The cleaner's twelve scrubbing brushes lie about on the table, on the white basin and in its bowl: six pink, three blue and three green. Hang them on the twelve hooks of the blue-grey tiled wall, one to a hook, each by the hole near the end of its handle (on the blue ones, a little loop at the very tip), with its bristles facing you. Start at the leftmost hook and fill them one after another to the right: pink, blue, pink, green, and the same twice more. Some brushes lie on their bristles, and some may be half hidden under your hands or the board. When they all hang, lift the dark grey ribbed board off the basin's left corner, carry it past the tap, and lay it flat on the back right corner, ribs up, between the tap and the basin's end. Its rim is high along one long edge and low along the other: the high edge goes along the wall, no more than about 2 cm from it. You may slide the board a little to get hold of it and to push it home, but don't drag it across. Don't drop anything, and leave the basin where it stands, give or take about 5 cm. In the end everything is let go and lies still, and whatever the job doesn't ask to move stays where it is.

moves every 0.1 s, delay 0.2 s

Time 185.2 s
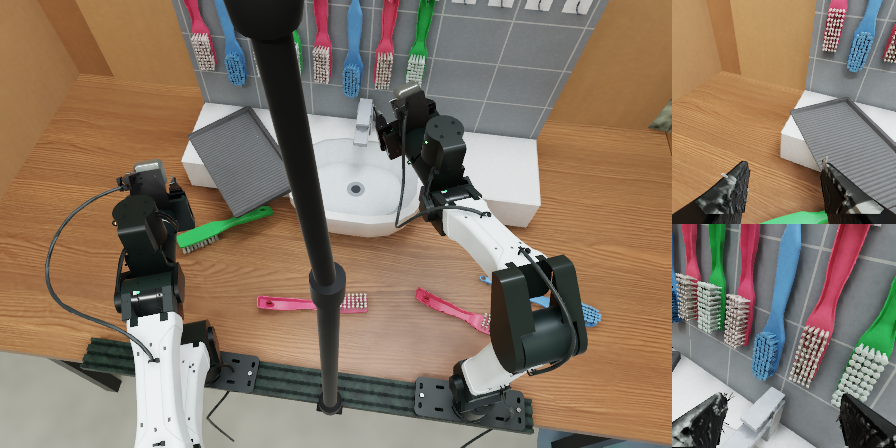C559 R526666416465509593591479536059 L424677376478525594597500522045

R476515466492487487500 L483497495500492500500
R478510471494489490500 L486498496500494500500
R478507471495488490500 L485498496500493500500
R477511468493487489500 L483497496500492501500
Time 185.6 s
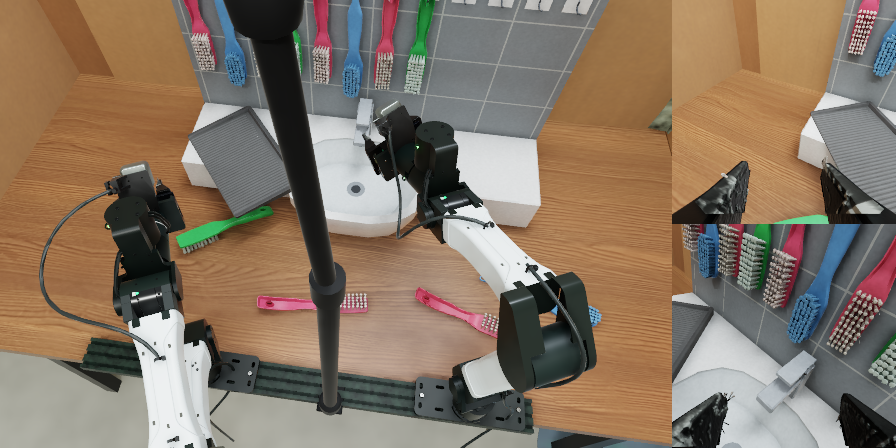C559 R520673409458526587584473548059 L418677374470526592595500531045

R479504473496489492500 L486498498500494500500
R477498473497488492500 L487497498500494500500
R477501470495488490500 L487496498501494501500
R480495476497490493500 L490495499501496501500
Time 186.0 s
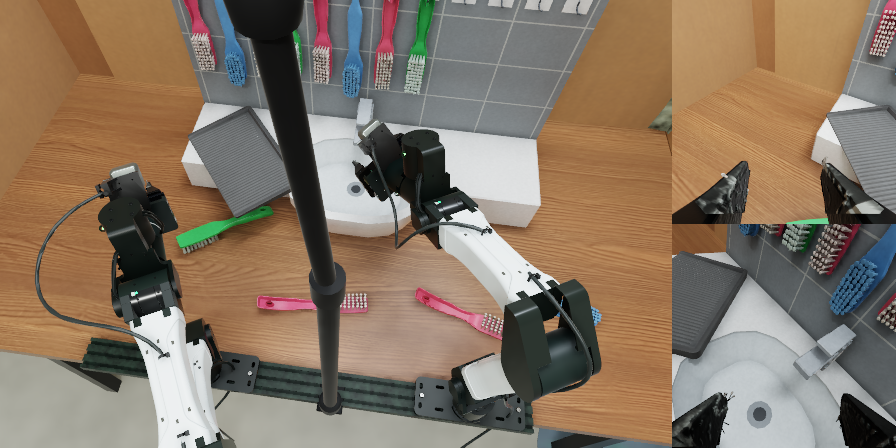C559 R515682401455542579575470559059 L414678373464526589593500538045

R480494477498490492500 L489495498501495501500
R479498474496489490500 L487496498501495501500
R481496479498491493500 L490496499501496501500
R481499480497491492500 L494496500
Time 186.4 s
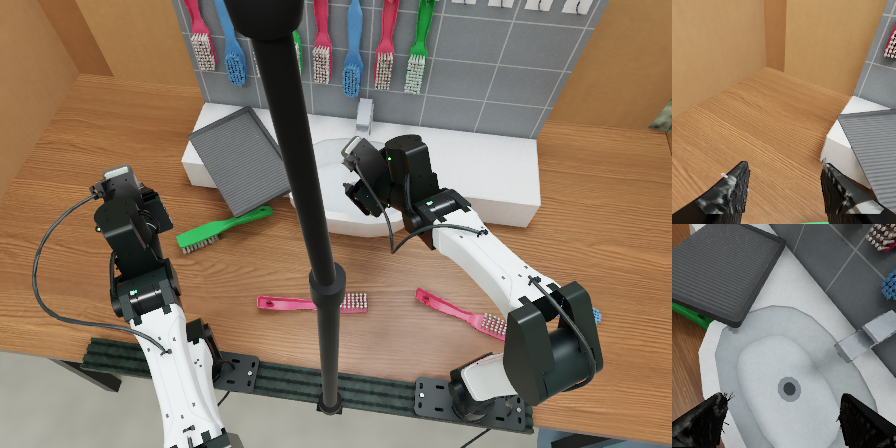C559 R509688392453557568564469570059 L411678372459526587591500542045

R480506476494491489500 L498497501
R482505481495492492500 L498497501
R481509481494491491500 L498497501
R481513477492491489500 L498497501
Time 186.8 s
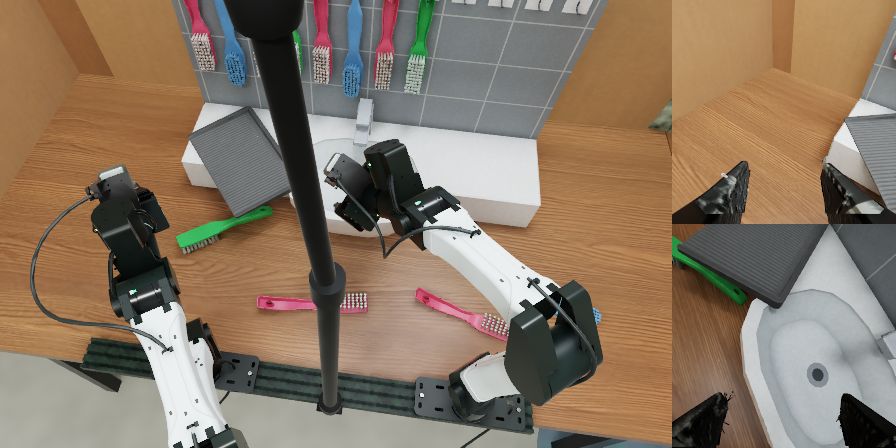C559 R503692384454568558553469579059 L409678372457526587590500544045

R481509481494492491500 L499497501
R481511480494492491500 L499497500
R480513477492491489500 L499497500
R482510481493492492500 L500497500
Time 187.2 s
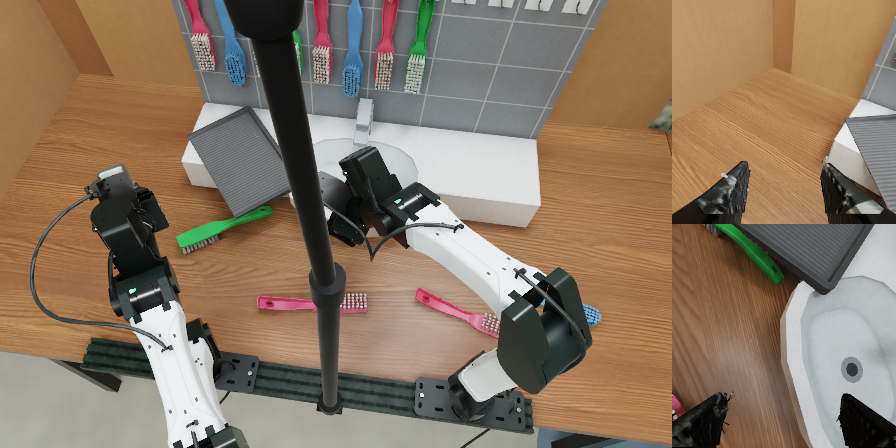C559 R498698377459579546542472586059 L409678372457526586590500544045

R481512481493492491500
R480514477491491489500
R481510480493492492500
R481513479493492492500
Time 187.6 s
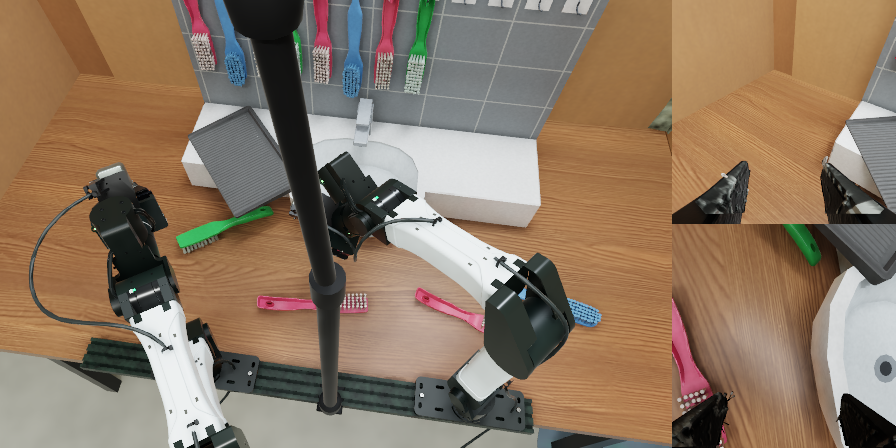C559 R493705370467588534532477592059 L408677372457525586589501545045

R481514475491491490500
R482511480493492492500
R480514478492492491500
R480515475490491489500
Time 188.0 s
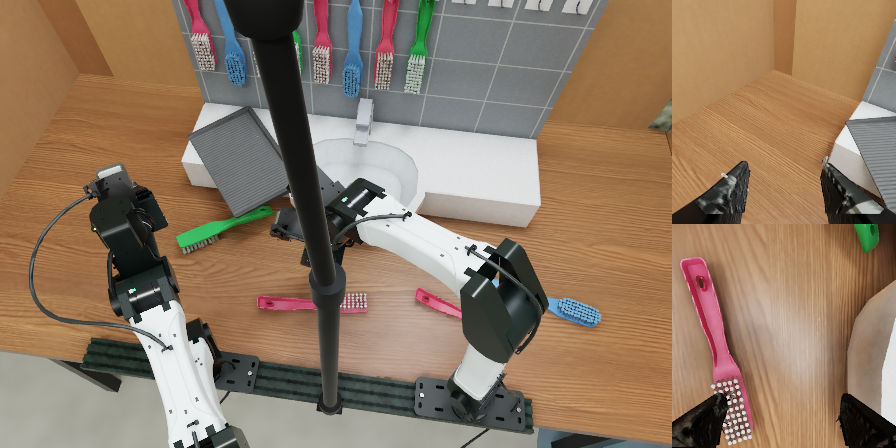C559 R488711362476595521520484597059 L408677372457525586589501545045

R481513479492493492500
R482517480493493493500
R485517481493494494500
R484519480492494493500
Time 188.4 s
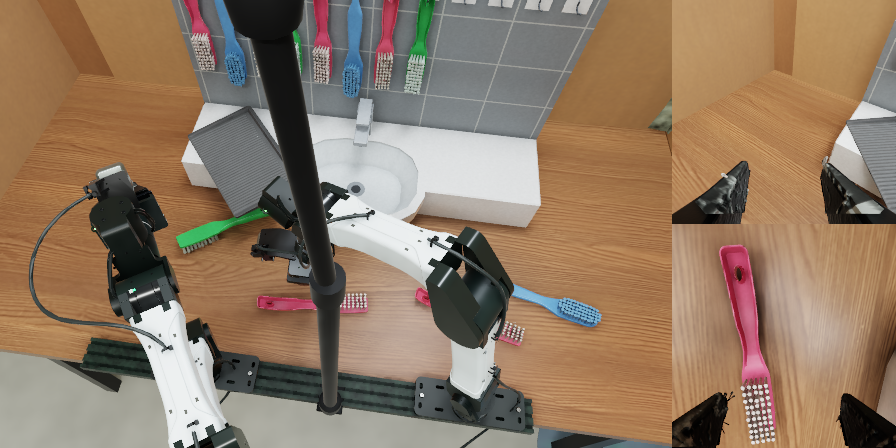C559 R483717355487599510511491599059 L408677372456525586589501545045

R487516483493495495500
R489514488495497498500
R492512491497498500500
R493512492497499501500
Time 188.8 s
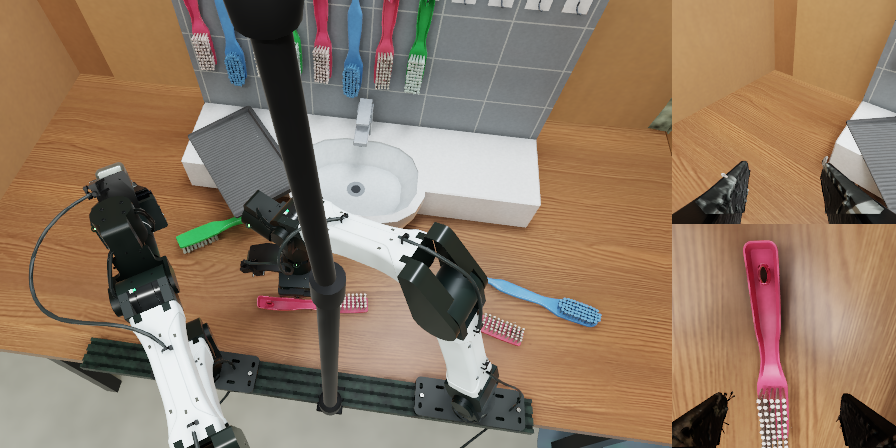C559 R480724351495600503505497600059 L408677372456525586589501545045

R494513492497499501500
R497515490496499499500
R499517488496499498500
R499517488496499499500
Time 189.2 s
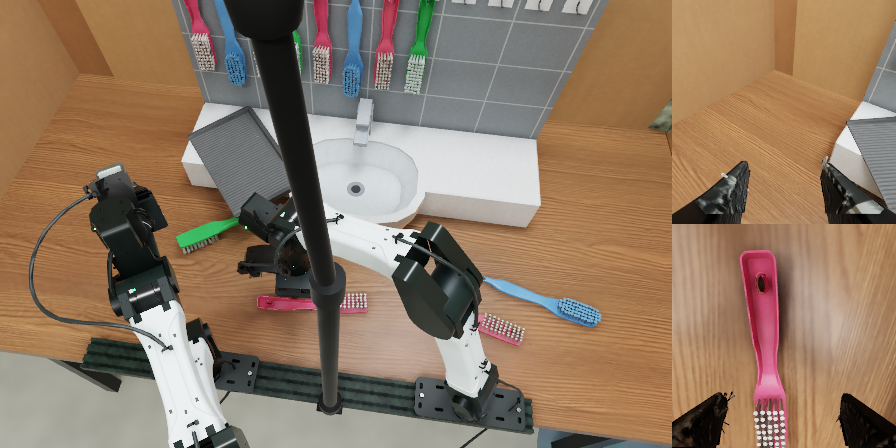C559 R478726352493600504504496600059 L408677372456525586589501545045

R499517488496499499500
R500515488496499498500
R500512488496499498500
R501510488496499499500
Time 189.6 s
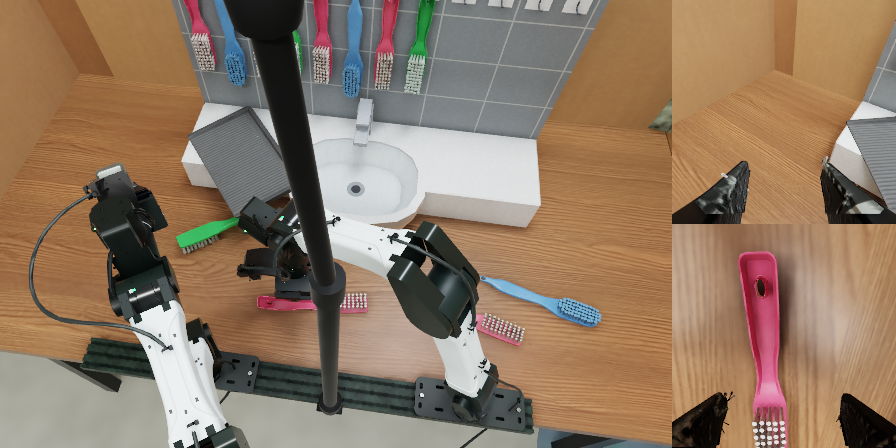C559 R478728352494600504504496600059 L408677372456525586589501545045

R501509489496500499500
R501508489496500499500
R500507490496500499500
R500506491497499499500
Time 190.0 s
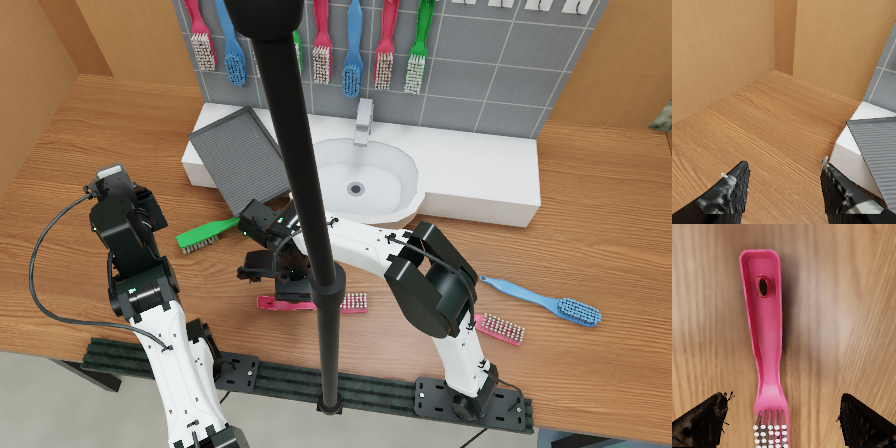C559 R478730351494600503504497600059 L408677372456525586589501545045

R500505493
R500503496
hold
hold
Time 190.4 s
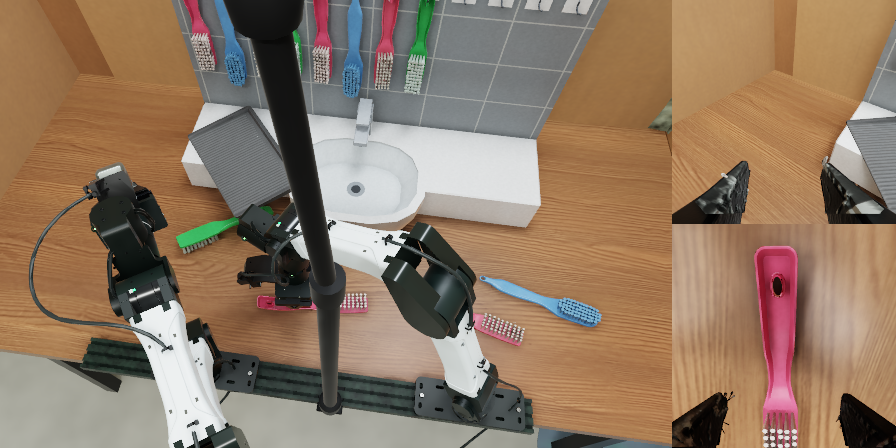C559 R478731349495600501502499600059 L408677372456525586589501545045

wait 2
R497512500500500502500
R495523500
R496528498498499501500
R498522497
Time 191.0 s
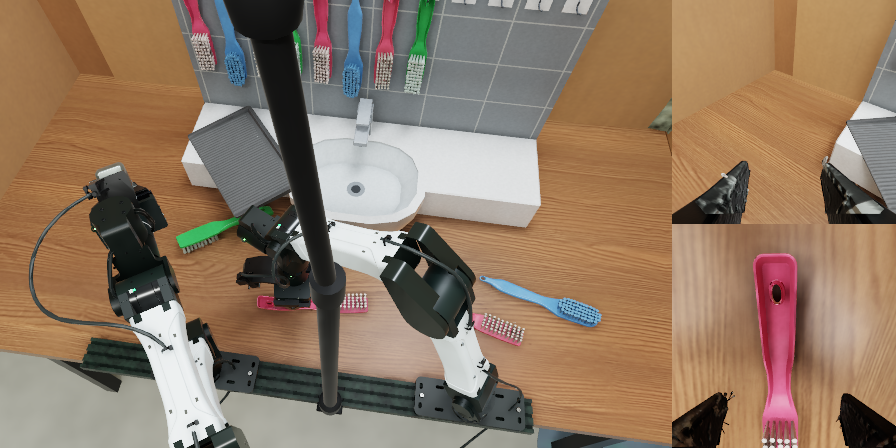C559 R476733349493600501503499600059 L408677372456525586589501545045

R498516498
R498512499500499502500
R499512499
R500511498
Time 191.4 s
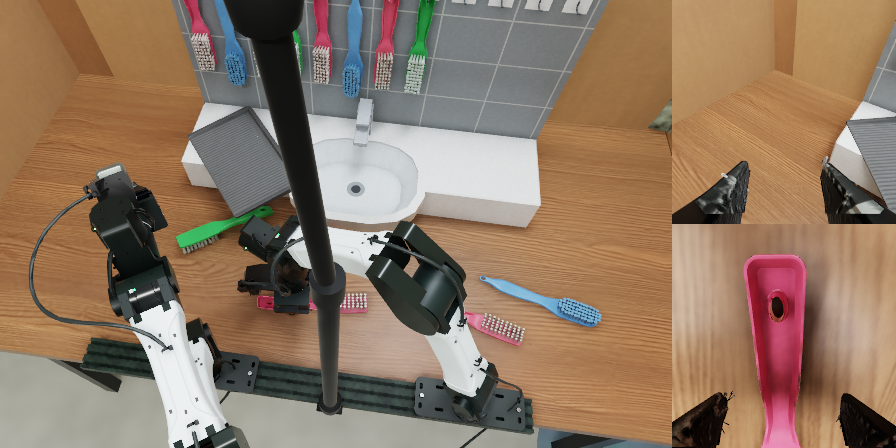C559 R475741349492600500503500600059 L408677372456525586589501545045

R500510499
R499509499
R499509499
R499508499
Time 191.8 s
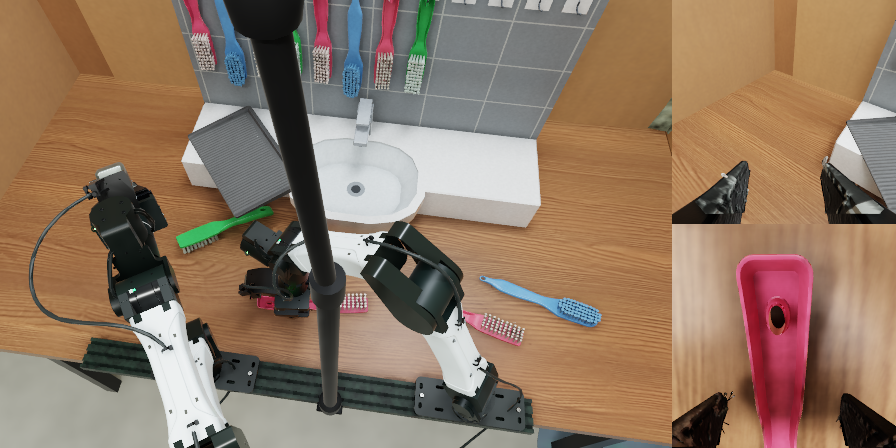C559 R475745348491600500502500600059 L408677372456525586589501545045

R500505499
R500503500
hold
R500501500500500500495
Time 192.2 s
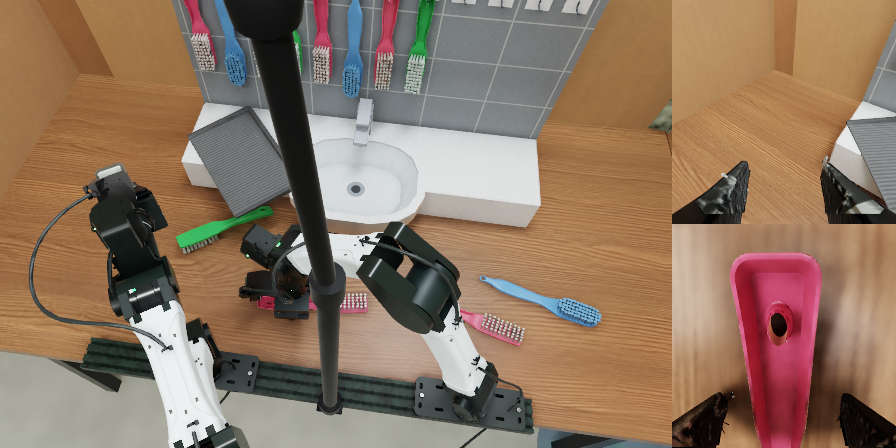C559 R475747348491600500502500600059 L408677372456525586589501545045

R500501500500500500495
R500502500500500500492
R501501499499500499492
R501501499499500499492
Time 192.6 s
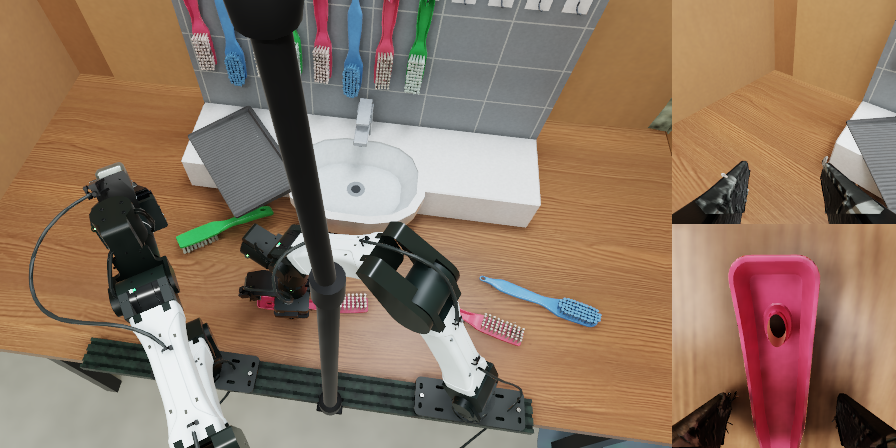C559 R475747348491600500502500600054 L408677372456525586589501545045

R501501499499500499492
R500501499499500500492
R500501499499500500492
R501501499499500500492
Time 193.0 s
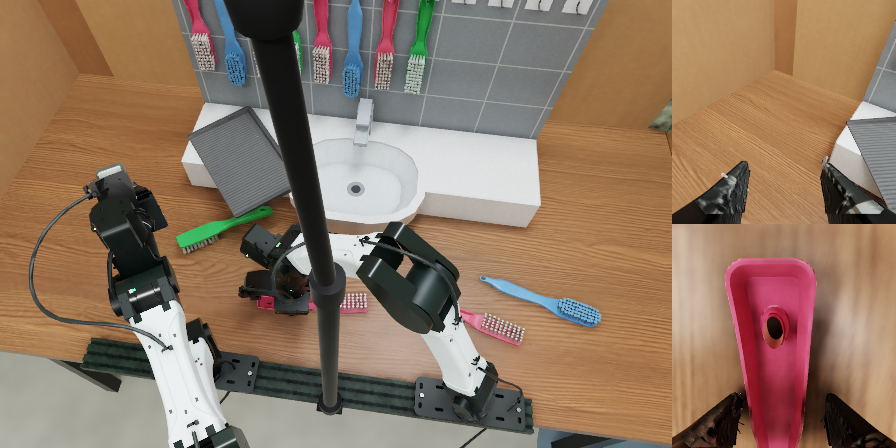C559 R474747349491600500502500600042 L408677372456525586589501545045

R500501499499500500492
R501501499499500500492
R500501499499500500492
R501501499500500500492
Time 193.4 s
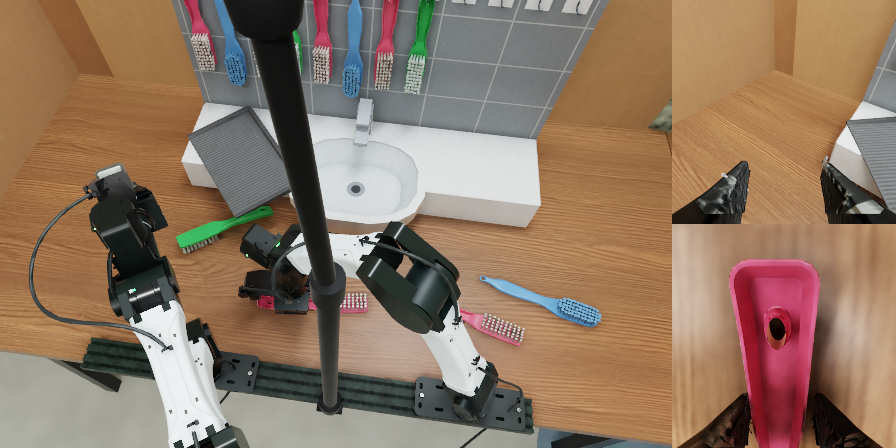C559 R474747349491600500502500600030 L408677372456525586589501545045

R501501499500500500492
R501501499499500499495
R502501499499500499495
R500501499500500500506
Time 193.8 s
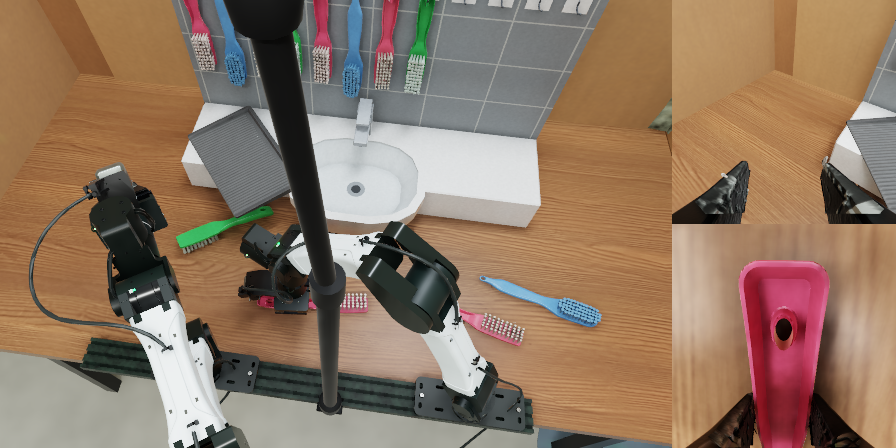C559 R474747349491600500502500600026 L408677372456525586589501545045

hold
hold
hold
hold
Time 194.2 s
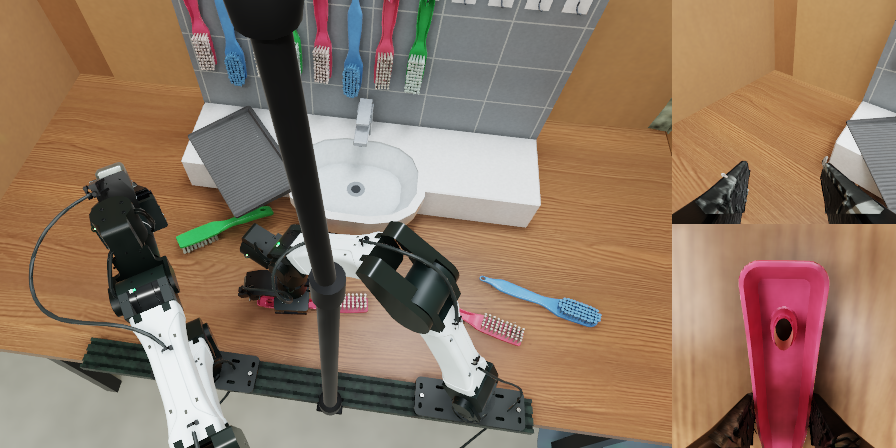C559 R474747349491600500502500600026 L408677372456525586589501545045

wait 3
R501487500
R502472501
R503454514504505505500
R497436533512510512500
R492438534513509514500
R496432543517512516500
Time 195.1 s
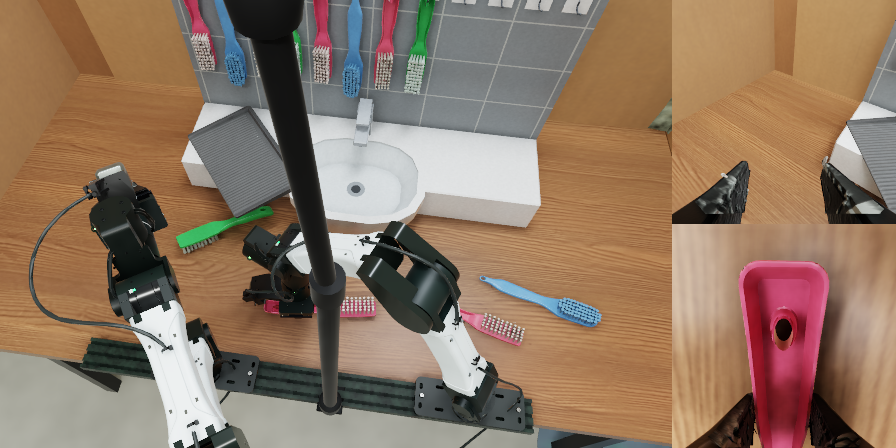C559 R479746346496600495503505600026 L408677372456525586589501545045

R501434548518515516500
R508430553520518517500
R505441544518514513500
R508441542518515513500
